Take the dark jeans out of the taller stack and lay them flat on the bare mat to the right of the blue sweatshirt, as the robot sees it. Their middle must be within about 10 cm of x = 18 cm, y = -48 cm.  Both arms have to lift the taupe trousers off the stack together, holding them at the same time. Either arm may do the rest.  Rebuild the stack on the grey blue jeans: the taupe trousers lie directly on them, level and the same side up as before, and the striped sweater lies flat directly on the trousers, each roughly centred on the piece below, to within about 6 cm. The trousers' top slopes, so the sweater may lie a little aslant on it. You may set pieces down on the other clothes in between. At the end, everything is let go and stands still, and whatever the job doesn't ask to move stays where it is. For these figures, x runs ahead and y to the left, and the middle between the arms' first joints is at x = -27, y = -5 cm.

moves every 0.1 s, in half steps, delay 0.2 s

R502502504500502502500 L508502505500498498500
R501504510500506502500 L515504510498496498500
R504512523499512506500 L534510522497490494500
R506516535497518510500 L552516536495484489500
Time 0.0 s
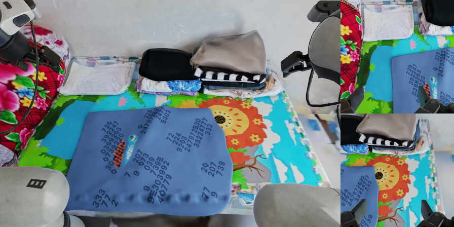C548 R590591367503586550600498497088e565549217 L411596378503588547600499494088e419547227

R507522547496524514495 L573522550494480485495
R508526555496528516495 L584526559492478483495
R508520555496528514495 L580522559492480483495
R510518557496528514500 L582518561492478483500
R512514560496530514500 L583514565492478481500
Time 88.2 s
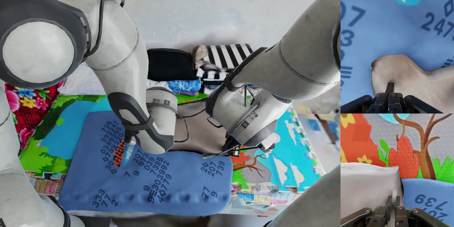C548 R556680366482597515493514401009e567522296 L499683378534590526496474596000e451531317

R504516498494504497491 L493502489
R504516498494504497491 L493502489
R504516498494504497521 L493502489498500500530
R504516498494504497521 L493502489498500500530
R504516498494504497521 L493502489498500500529
R504516498494504497510 L494506485496502502517
R506516497494504497500 L495504491498500500505
R506514497496504498500 L495508491
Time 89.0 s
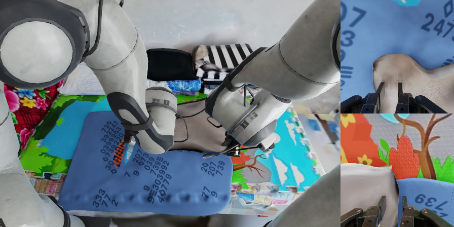C548 R556680366482597515493514401030e567522296 L499682377534590526496473596027e451531316

R504512496496504498500 L495508491
R504512496 L495508491
R504512496 L495508491
R504512496 L495508491
R505512494 L495506491
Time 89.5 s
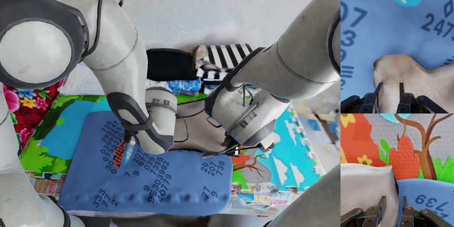C548 R556680366482597515493514401030e567522297 L499682377534590526496473596030e451531316

R505512494 L495506491
R505504494 L495500491
R505498494 L495494491
R506482497 L497478494
R508466497 L496462496
R517446506 L503440508
R525426511502506504500 L510418523
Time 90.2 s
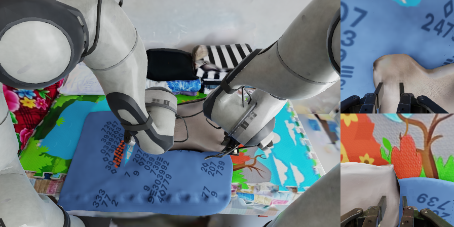C548 R555680368484598513494513401030e567522296 L499682377534590526496474596030e450531316

R534408522503506508507 L521400547504498498507
R529420509503506508507 L517406548506496497507
R532414522503504506506 L520402556509496495506
R521436508502504504500 L513420544508496497500
R526442523502504504505 L522424555508496497505
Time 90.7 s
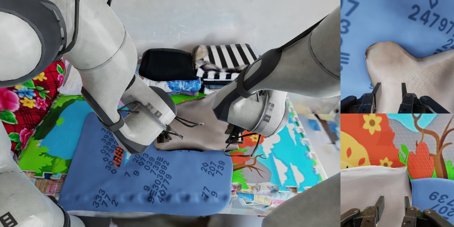C548 R559671375485598514494514401037e573521290 L502674381533592523497476597037e445528313

R534444536502504502505 L529424566508496497505
R541444547 L536422576507496495505
R550442556502504502500 L543422581507496495500
R554444560 L553420588507496493500
R558450561500504500500 L558420593509496493500
